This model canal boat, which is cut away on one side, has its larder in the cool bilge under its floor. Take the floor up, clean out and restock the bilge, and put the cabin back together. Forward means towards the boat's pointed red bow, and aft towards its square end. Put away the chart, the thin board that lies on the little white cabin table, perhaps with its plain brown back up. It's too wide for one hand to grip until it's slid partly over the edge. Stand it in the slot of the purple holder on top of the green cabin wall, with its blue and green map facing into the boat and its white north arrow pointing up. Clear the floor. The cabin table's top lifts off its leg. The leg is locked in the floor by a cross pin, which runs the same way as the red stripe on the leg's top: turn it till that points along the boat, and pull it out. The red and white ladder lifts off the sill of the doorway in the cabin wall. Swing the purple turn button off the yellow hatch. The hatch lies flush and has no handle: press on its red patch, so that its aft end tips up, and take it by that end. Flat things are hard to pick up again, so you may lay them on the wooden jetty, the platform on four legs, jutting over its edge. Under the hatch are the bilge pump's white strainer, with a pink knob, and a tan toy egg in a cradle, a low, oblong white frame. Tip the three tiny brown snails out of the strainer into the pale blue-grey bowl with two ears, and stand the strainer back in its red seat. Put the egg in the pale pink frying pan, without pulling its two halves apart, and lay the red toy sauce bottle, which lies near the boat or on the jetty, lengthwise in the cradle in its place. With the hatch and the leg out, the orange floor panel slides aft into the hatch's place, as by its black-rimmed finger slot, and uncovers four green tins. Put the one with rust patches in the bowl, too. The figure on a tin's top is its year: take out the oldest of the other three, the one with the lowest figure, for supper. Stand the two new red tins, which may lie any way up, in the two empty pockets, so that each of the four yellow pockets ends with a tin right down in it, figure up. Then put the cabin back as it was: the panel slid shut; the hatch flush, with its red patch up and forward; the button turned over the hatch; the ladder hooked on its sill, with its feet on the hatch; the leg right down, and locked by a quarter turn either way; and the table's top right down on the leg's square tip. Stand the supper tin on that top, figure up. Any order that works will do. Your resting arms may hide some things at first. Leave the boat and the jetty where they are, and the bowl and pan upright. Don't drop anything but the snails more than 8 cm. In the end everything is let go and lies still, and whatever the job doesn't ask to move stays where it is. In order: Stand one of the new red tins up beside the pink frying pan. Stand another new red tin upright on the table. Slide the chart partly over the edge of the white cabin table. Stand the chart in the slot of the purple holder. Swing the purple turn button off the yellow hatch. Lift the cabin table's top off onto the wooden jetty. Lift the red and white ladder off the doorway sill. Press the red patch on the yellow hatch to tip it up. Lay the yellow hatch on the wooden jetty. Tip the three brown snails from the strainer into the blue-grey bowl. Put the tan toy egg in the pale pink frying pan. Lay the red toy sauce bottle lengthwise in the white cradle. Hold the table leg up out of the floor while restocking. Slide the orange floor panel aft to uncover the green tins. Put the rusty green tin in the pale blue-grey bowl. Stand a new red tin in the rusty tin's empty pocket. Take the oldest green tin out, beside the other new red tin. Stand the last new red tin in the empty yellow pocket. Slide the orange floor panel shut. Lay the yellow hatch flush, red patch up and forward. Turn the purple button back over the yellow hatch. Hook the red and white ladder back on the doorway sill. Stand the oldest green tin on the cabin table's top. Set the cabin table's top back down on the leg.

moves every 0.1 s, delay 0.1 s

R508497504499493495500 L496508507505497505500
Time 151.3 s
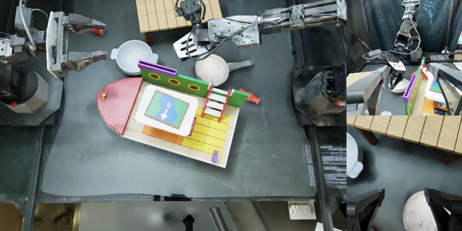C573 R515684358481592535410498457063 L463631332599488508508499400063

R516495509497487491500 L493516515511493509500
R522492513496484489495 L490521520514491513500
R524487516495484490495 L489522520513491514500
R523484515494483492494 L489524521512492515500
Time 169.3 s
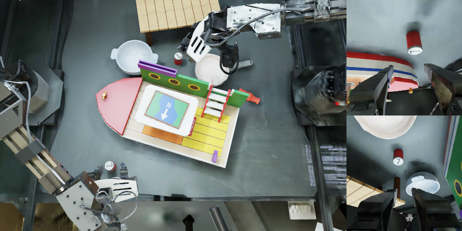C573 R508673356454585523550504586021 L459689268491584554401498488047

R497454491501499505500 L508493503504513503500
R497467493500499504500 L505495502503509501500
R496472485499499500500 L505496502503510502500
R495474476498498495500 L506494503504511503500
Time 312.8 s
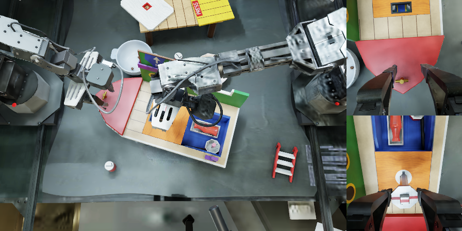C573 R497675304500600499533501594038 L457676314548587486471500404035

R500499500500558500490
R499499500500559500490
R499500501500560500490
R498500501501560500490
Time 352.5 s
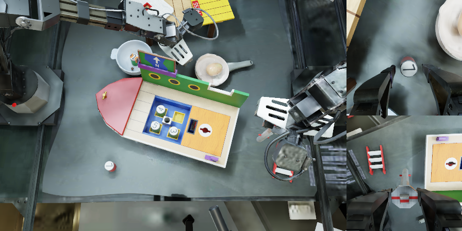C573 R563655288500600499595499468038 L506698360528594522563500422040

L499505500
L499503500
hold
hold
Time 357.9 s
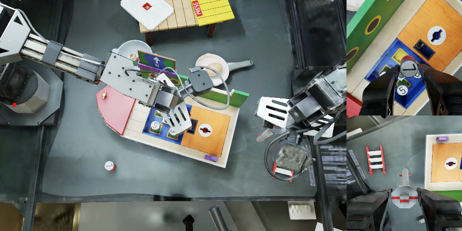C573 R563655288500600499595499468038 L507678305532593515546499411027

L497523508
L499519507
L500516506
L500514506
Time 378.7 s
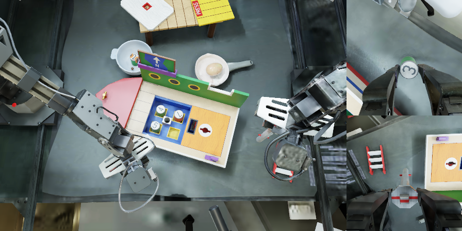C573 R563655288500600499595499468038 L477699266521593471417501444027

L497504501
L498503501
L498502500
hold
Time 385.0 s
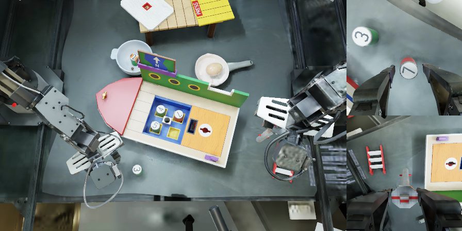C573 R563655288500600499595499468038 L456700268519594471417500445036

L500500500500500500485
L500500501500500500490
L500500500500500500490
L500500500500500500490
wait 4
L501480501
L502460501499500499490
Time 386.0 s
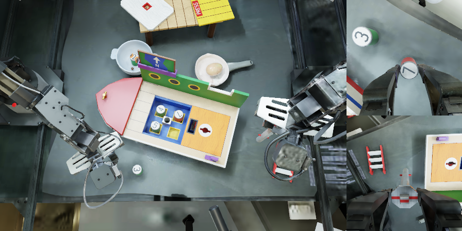C573 R563655288500600499595499468038 L455700269518594472416500445026

L514443504495502491490
L524437506491504484490
L532449512492503485490
L536460514495501488490
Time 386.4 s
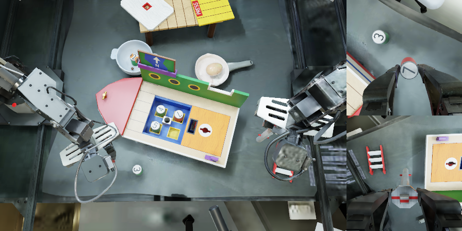C573 R563655288500600499595499468038 L458685271525591467414505448026

L538469514496500491490
L540476514498499493490
L542482516499498496490
L543489517501498499490
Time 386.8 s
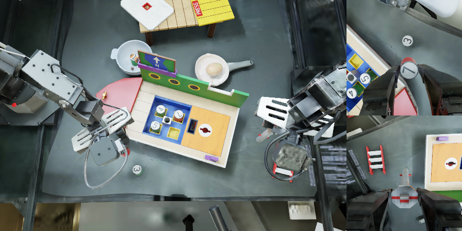C573 R563655288500600499595499468038 L470677278532588465415511449026

L531492511
L531493511
L535493512500501498490
L541492516
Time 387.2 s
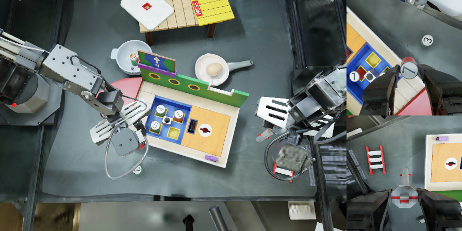C573 R563655288500600499595499468038 L480676283532589467415511449026

L531492512500499498490
L531493512500499499490
L535493513501501499490
L541493517501502499490
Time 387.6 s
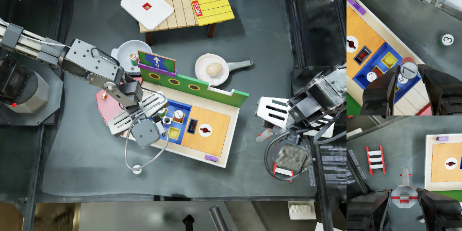C573 R563655288500600499595499468038 L490676288531589467414512450026

L530493513
L522504511501501505490
L517514510502502512490
L512522508502502512490
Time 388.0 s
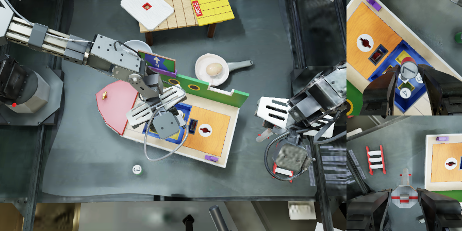C573 R563655288500600499595499468038 L499679293526591469413508451026

L509520508502500507490
L506514503501500503490
L506510499
L506507499
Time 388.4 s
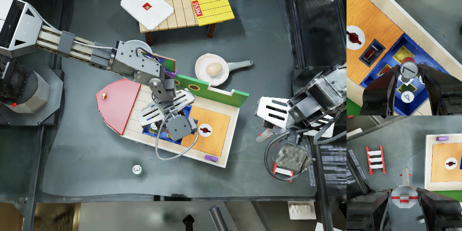C573 R563655288500600499595499468038 L500688295514594471412499452026

L506505498
L505502498
L502503498
L501504497
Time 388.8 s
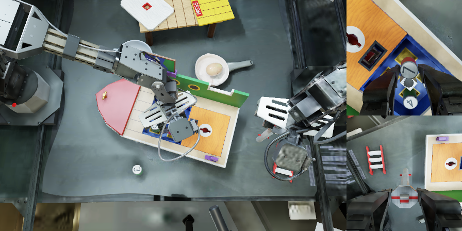C573 R563655288500600499595499468038 L501691295515594471412499452026

L500505497
L500505497
L500503497
L500500497
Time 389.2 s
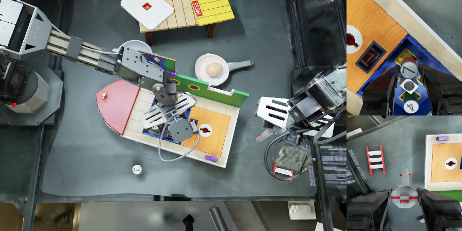C573 R563655288500600499595499468038 L502694295516594471412499452026

L500498497
L500497497
L500497497
L501497497
L501497497
L500497497
L500497498
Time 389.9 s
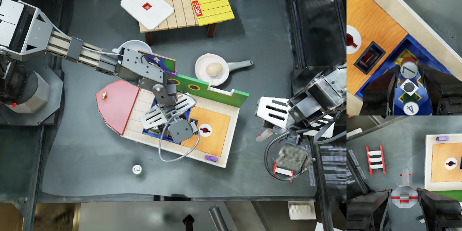C573 R563655288500600499595499468038 L502694295516594470412499452026

L501497498
L501497500
L501497500
L500497500
L500498500
L500498500
L501498500
L500498500
L500498500
L501498500
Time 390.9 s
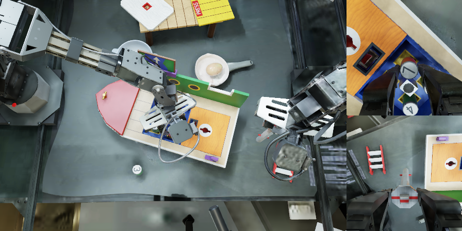C573 R563655288500600499595499468038 L502694295516594470412499452026

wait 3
L500502500500500501490
L501504499501500503490
L502506499501500503490
L503507499
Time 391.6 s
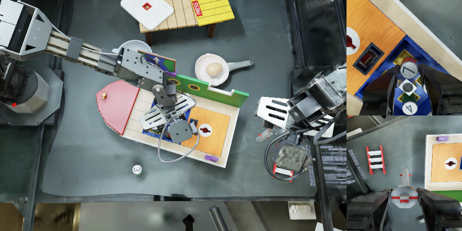C573 R563655288500600499595499468038 L501694295515594470412499452026

L504509499
L506508500
L505510500500500498490
L503511500500500495490
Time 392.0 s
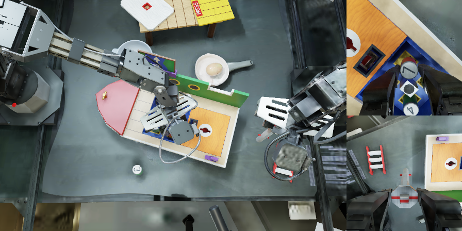C573 R563655288500600499595499468038 L502694294515594470412499452026

L500511500500499496490
L499507500
L500503500
hold
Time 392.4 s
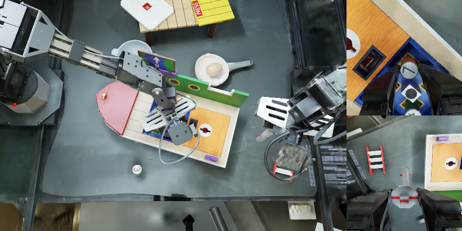C573 R563655288500600499595499468038 L503697294519594471412502452026

hold
hold
L499501500501500501514
L499501500500500501507
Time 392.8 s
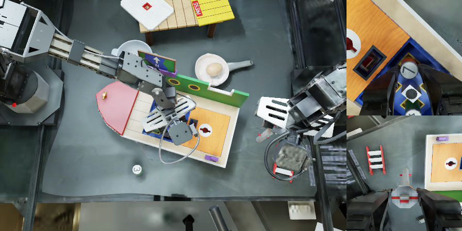C573 R563655288500600499595499468038 L503697294519594471412503452028

hold
hold
hold
hold
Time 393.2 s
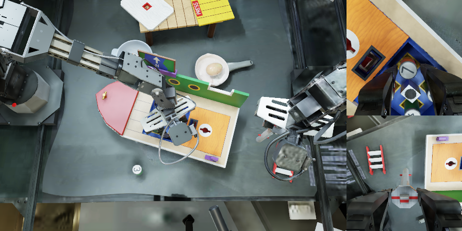C573 R563655288500600499595499468038 L503697294518594471412502452033

hold
L501492501
L500483500
L503472501502503500500
L506465501503507499500
L509471503505512500500
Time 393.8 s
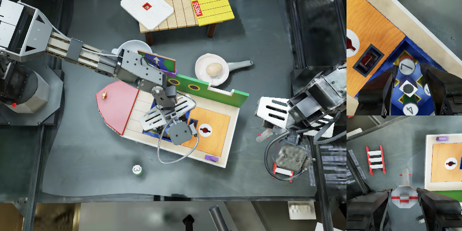C573 R563655288500600499595499468038 L502693294515595471411500454033

L510479504507516502500
L511488504508519503500
L509497503508519505500
L509499503509519505500
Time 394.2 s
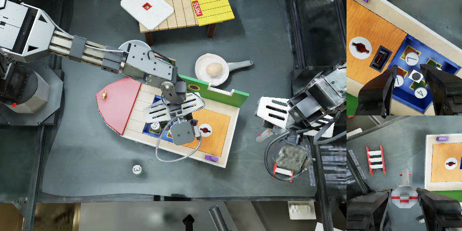C573 R563655288500600499595499468038 L504686296507597477404500472033

L508500503509520505500
L508500503509520505500
L508500504509520505500
L509500504509519505500
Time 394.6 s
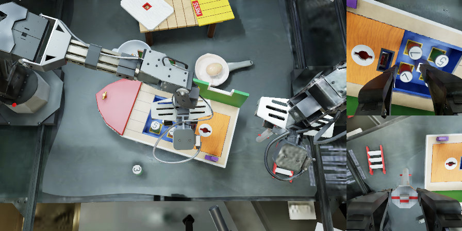C573 R563655288500600499595499468038 L506685298497599486400496495033

L509499504509519505500
L509500504509519505500
L508502504509520506500
L507505502506513504500
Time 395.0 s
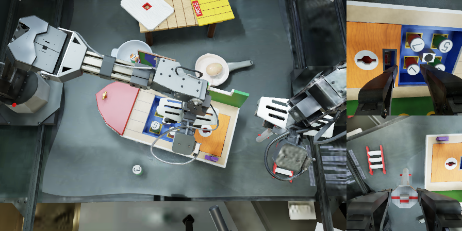C573 R563655288500600499595499468038 L509685299488599498402489518033

L505507500503507502500
L505508500502503500500
L504508500501502500500
L504508499501502500500
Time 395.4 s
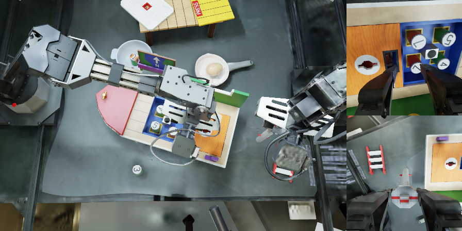C573 R563655288500600499595499468038 L510688300485599503405485526033

L504505499
L503503499
L502502499
L502501500
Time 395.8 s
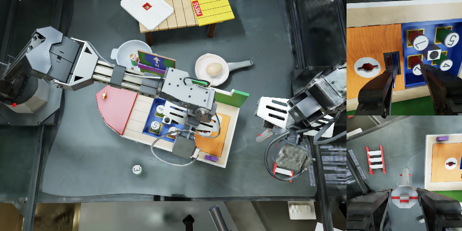C573 R563655288500600499595499468038 L510689300485599504405484527033

L502501499
hold
hold
hold
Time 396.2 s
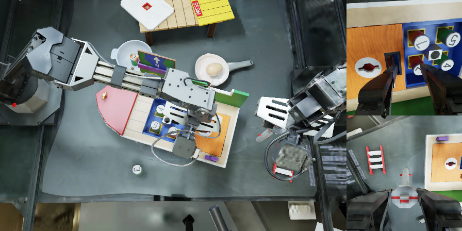C573 R563655288500600499595499468038 L511689300485599504405484527033

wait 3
L500501500
L500504500
L501506500
L500508500501501501500
L499505500
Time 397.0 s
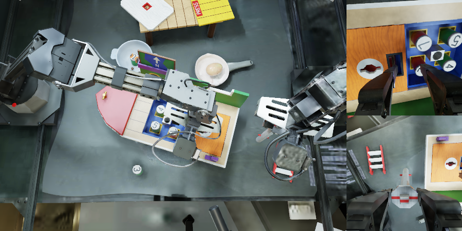C573 R563655288500600499595499468038 L511690300485599504405485527033

L499502500
L495500501
L490500503
L482499506
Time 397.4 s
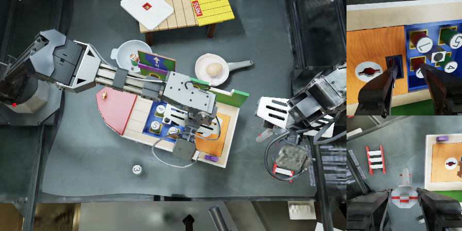C573 R563655288500600499595499468038 L511692300484599505405483528033

L476493508
L471491510
L464491512
L458491514
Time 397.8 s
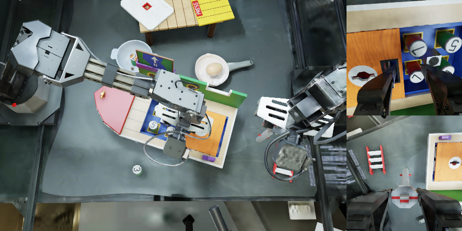C573 R563655288500600499595499468038 L505694301487599505405486529035

L458491517
L461491517
L465492516
L470493515
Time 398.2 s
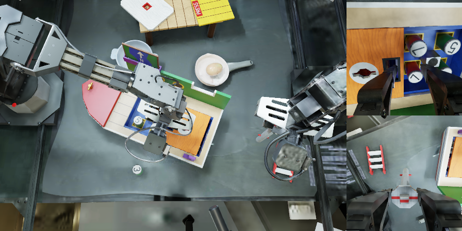C573 R563655288500600499595499468038 L493693303486599505406486530035

L479494513
L483499511
L485499510
L486499510
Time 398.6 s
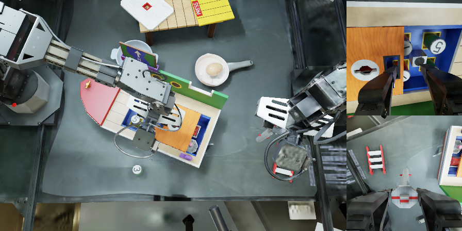C573 R563655288500600499595499468038 L487692305485599505406485530033

L487499509
L489499508
L489499507
L488499507
